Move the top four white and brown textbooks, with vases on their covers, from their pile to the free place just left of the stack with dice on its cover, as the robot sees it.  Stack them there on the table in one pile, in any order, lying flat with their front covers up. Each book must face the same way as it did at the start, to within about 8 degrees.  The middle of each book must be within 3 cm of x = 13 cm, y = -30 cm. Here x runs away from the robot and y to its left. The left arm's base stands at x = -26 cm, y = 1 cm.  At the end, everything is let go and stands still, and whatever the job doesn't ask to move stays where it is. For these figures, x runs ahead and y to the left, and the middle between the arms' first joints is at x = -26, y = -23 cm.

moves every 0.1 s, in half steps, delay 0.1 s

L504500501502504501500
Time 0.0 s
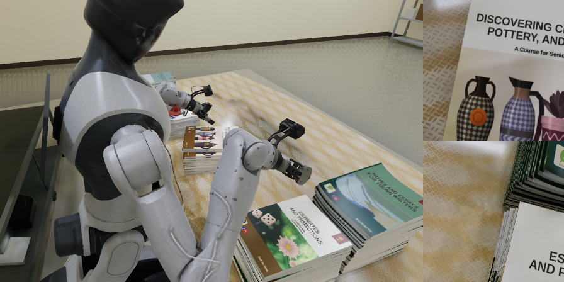C533 R562641423569557544556495418121e489650339 L499669556580559513515501401121e401662496

L510498501505506504500
L522494504512512508500
L530492504515518512500e503484565
L536492506518524515500e501476583
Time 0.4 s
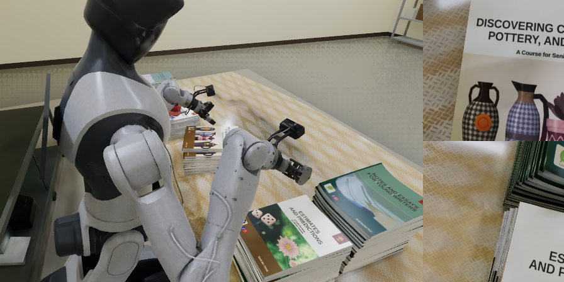C533 R562641423569557544556495418121e489650339 L502669556578561511509507401121e402661501

L540494508521526518500
L542492506524528517500
L545492505522528516500e515460584
L543494505522526516500e514452588
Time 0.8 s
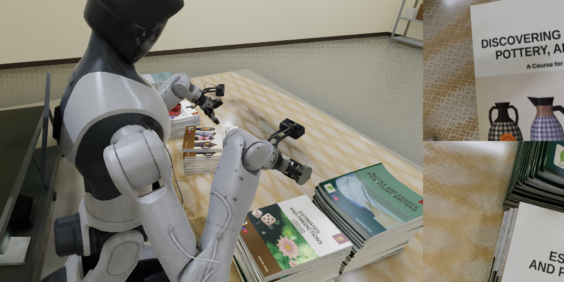C533 R562641423569557544556495418121e489650339 L509668558572569507489521403121e405656516

L541494504524526517500
L542496500524528517500
L544496503523526519500e535448563
L544496503521526518500e535440563
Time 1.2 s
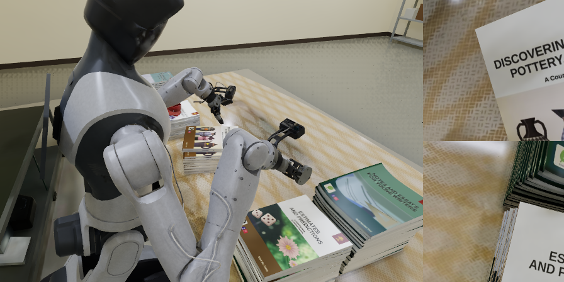C533 R562641423569557544556495418121e489650339 L517667559565576505468533411121e411648529

L540496501524526517500
L541498498522526516500
L542498496522526516500e550450532
L542498496522526516500e548446532
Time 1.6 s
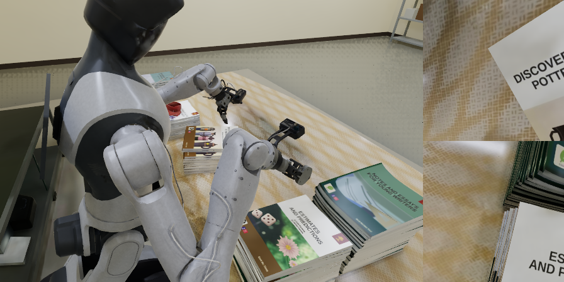C533 R562641423569557544556495418121e489650339 L525667559556583506448541425121e420639537

L539498499524528517500
L540500495522526516500
L541502491522526516500e546422531
L535508496523526519500e541406535
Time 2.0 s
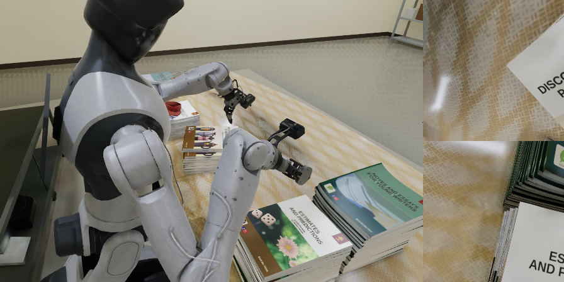C533 R562641423569557544556495418121e489650339 L533667558547588509430544443121e429629542

L528512504525524519500
L523520500524526517500
L521526495524528517500
L514532496524524517500
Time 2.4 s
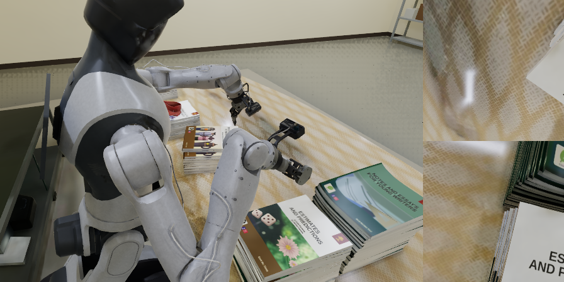C533 R562641423569557544556495418121e489650339 L539671557539591514416542464121e438613546

L512528496521520514500
L508524496515516512500e532464488
L507518498513514511500e527468488
L506512502512512508500
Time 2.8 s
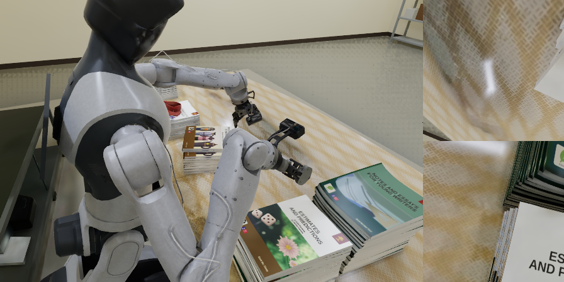C533 R562641423569557544556495418121e489650339 L542676556533592520409537481121e445606544

L505512498509510505500
L503512497507508505500
L503510497505506504500e518474491
L503508499507506505500e520470490
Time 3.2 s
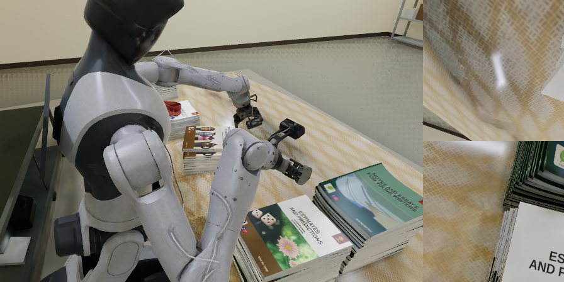C533 R562641423569557544556495418121e489650339 L543679555531592523407534489121e448603542

L502506505509508505500
L502506501505504504500
hold
hold
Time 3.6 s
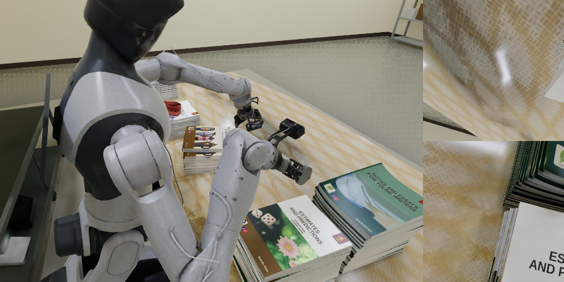C533 R562641423569557544556495418121e489650339 L544680555530592526406532494121e451600541

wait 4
L500504500
L500510500
L500514500
L500516500e508482494
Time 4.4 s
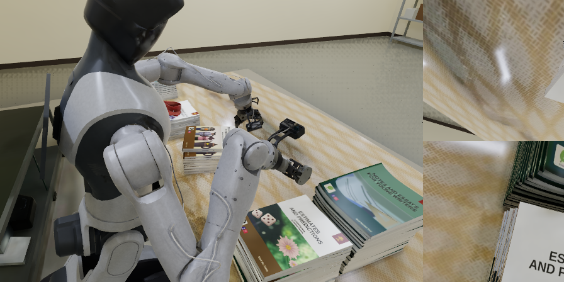C533 R562641423569557544556495418121e489650339 L544680555529592526405532494121e451600540

L500516500e511476493
L501508504
L499510502
L501512498
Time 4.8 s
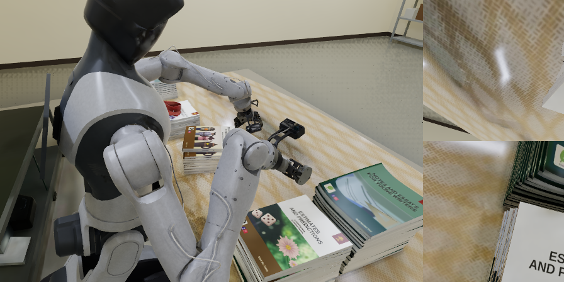C533 R562641423569557544556495418121e489650339 L543683555529592526405532494121e453598539

L501516498e508490494
L500500500
L500500500
hold
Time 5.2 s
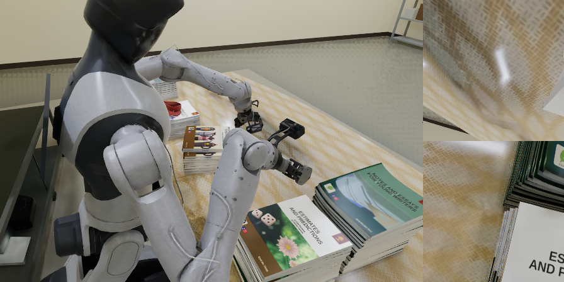C533 R562641423569557544556495418121e489650339 L544684555529592526405532493121e454596538

hold
hold
L509498499
L517494500
L527496501
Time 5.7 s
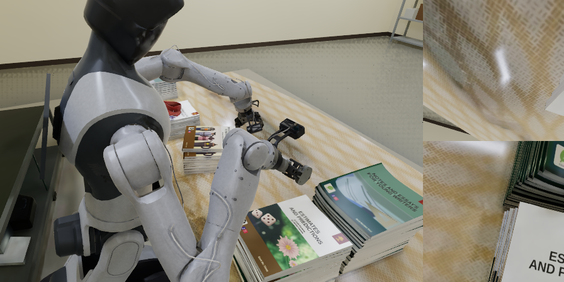C533 R562641423569557544556495418121e489650339 L545683555529592526405532493121e455596537

L535502504
L529518502e535504461
L519530500e530508464
L507534505
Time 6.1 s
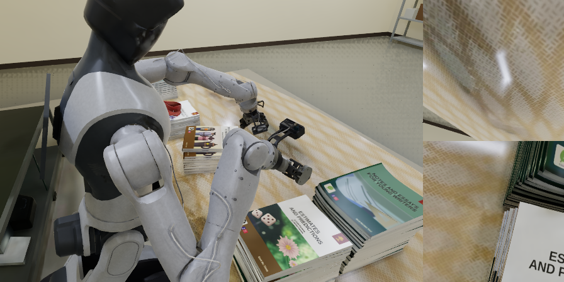C533 R562641423569557544556495418121e489650339 L551685555529592525405532493121e461598532

L501538504
L492540499
L490534499
L479518499
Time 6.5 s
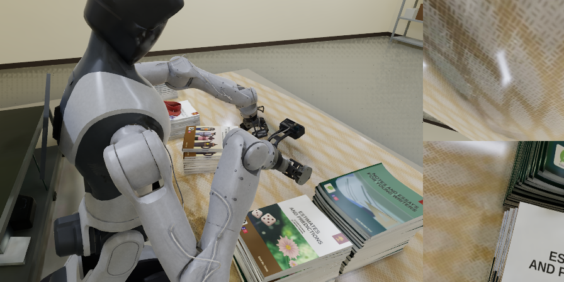C533 R562641423569557544556495418121e489650339 L551692555529592526405532494121e462601529

L469508498
L479500499
L480500497e491478514
L478502496e491476514
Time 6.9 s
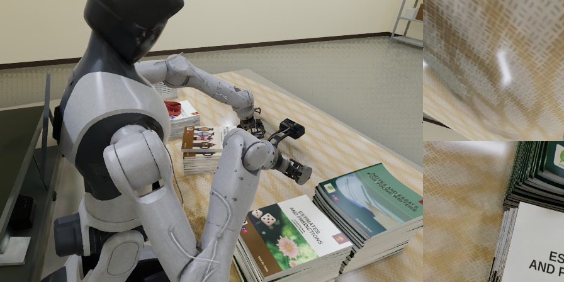C533 R562641423569557544556495418121e489650339 L547693555530592526406533493120e460600532

L473504499
L473506499
L477508498
L477510498
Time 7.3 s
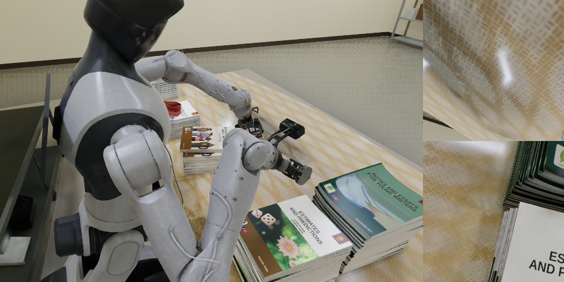C533 R562641423569557544556495418121e489650339 L545692555531591526406534494119e458596535

L473510497
L471510498
L475512498e496488505
L482512498e500490500
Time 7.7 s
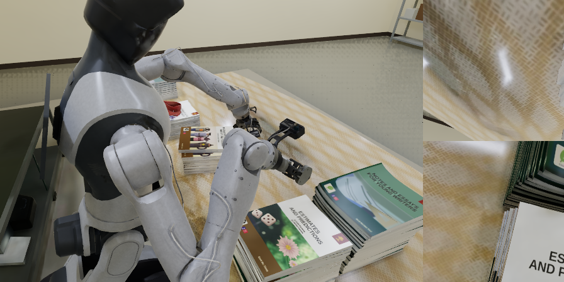C533 R562641423569557544556495418121e489650339 L543692555532591526406534494119e456595536

L484512498498502506500
L486514497
L486514497
L486512497
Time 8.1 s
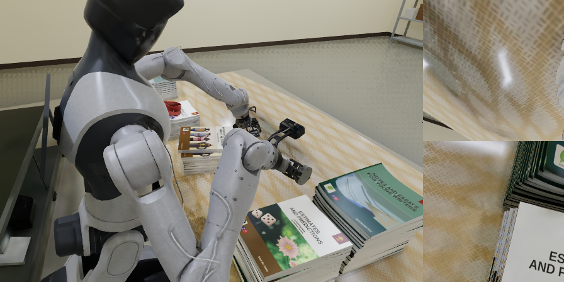C533 R562641423569557544556495418121e489650339 L543692555532591526406534494119e456594537

L485512499
L485512499
L486512497
L475512498
L465512496
L451514495
L443516495
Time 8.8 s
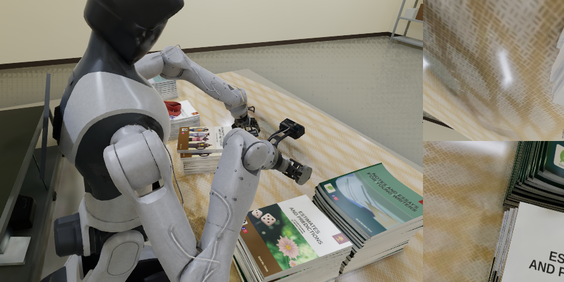C533 R562641423569557544556495418121e489650339 L540691555532591526406535494118e454592538

L437516493498500506500
L435516492498500506500
L437516493498500506500
L439516493497500508500
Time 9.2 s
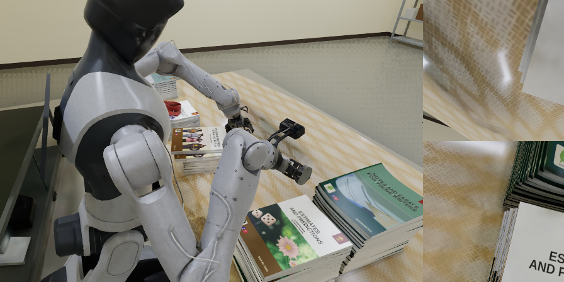C533 R562641423569557544556495418121e489650339 L532691554533591526407535494118e448590543

L451516493497500508500
L466516494498500506500
L479506495
L482500496500502506500
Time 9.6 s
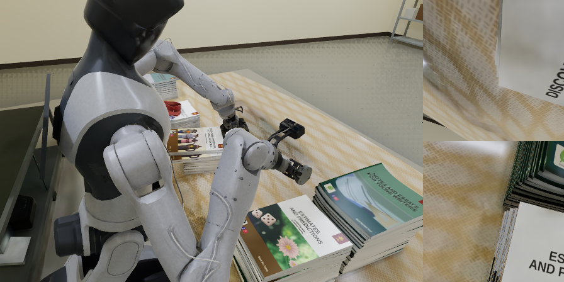C533 R562641423569557544556495418121e489650339 L527691554532591526406535493118e444588546

L489478496500502506500
L499458497
L501444498499500497500
L503436499498502493500
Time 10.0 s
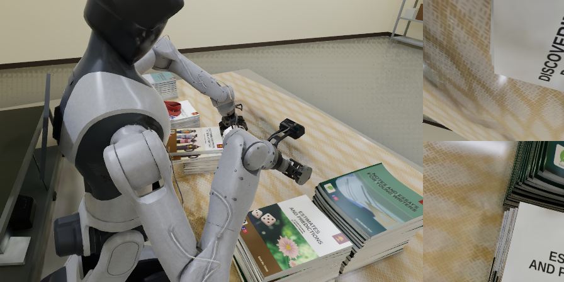C533 R562641423569557544556495418121e489650339 L525687554529592525405532494120e442586547

L483444494496506486494
L465454490495508477494
L441472486492510474489
L431480486493512472492
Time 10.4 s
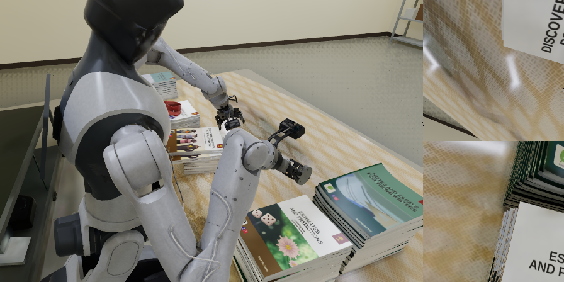C533 R562641423569557544556495418121e489650339 L521677552541588522410543497114e430582552

L448490490494506481495e405520522
L449492488494506481492e404526513
L443486486494510475493
L446494490493508483495
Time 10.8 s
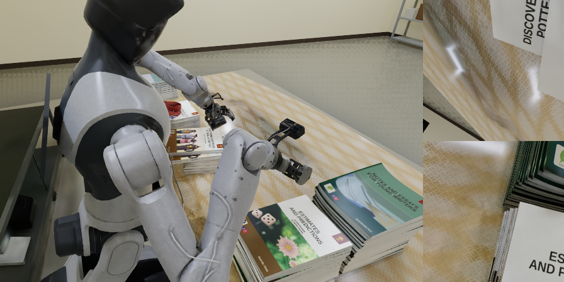C533 R562641423569557544556495418121e489650339 L510674551557580516418558502104e409585556

L446494492494506481492
L442484490495510473493
L445498493493506483495
L447496494494506481492
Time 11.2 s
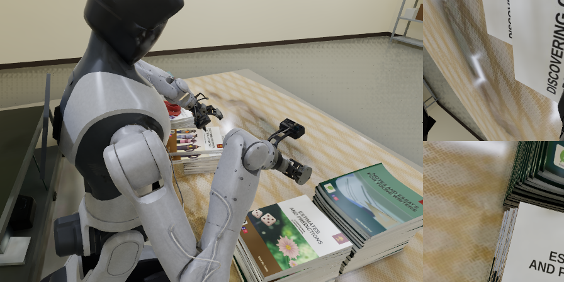C533 R562641423569557544556495418121e489650339 L499673549570571509428569504095e387590554

L440490490495510473493
L443502495495504483495
L444502495495504483492
L438492491494510475493
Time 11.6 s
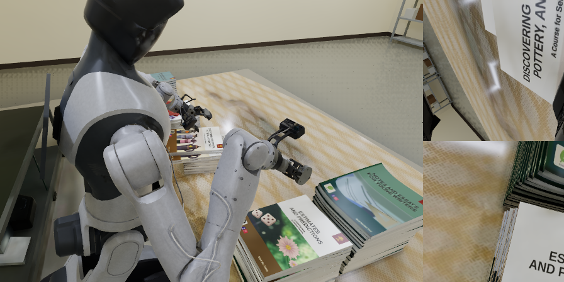C533 R562641423569557544556495418121e489650339 L490671547580560502440580506087e371594547

L441506498493506483495
L444506502495504483492e461486472
L437498497496508475493e464482470
L441510500496506486500
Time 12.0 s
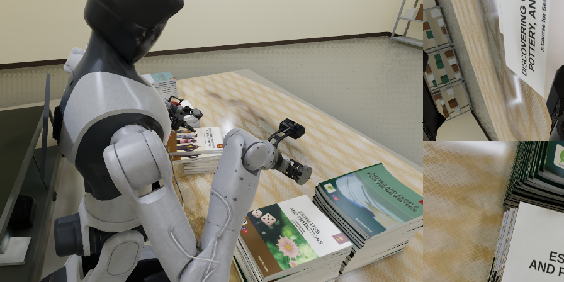C533 R562641423569557544556495418121e489650339 L480670546589544494456590506078e360594539

L441510500497504490494
L436500495497506484495
L439508500496502488500
L439510498496500492500
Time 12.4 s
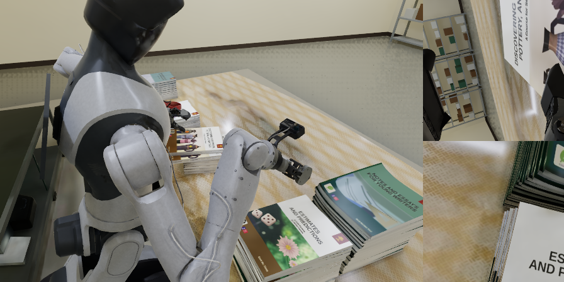C533 R562641423569557544556495418121e489650339 L468670545593534489466594505071e354592534

L432504495499502491500e482480479
L429508496500500494500e484478479
L430512494499500497495
L428510494498500495495
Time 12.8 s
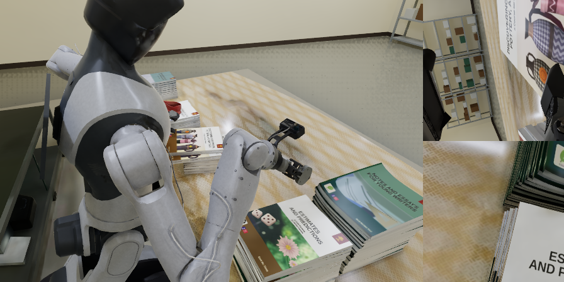C533 R562641423569557544556495418121e489650339 L456670543595527488473596505070e350590529

L436512496
L444526497499498496500
L448538497499498491500
L463558497498500495500e495556490
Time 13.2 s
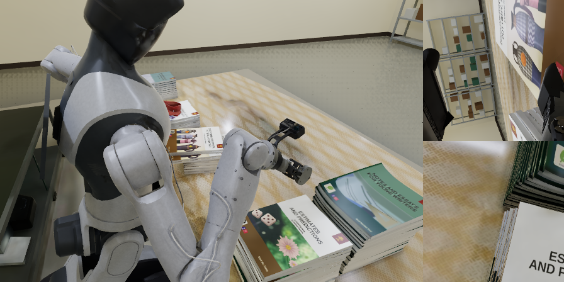C533 R562641423569557544556495418121e489650339 L443674542597522488478597504067e347591526

L484556498499500496500e493568485
L497544503501498492500
L501522503
L499520502e490540473
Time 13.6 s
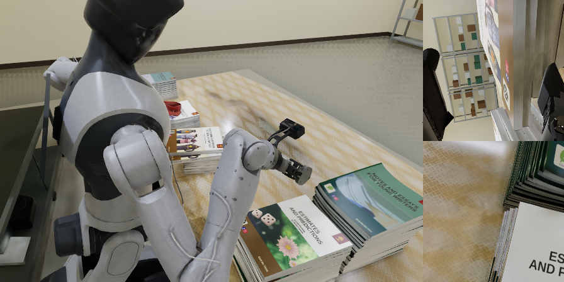C533 R562641423569557544556495418121e489650339 L439684542598519488481598503067e347601524

L501522503499500497500e486550461
L500522506
L503518503501500496500
L500514500e494538468
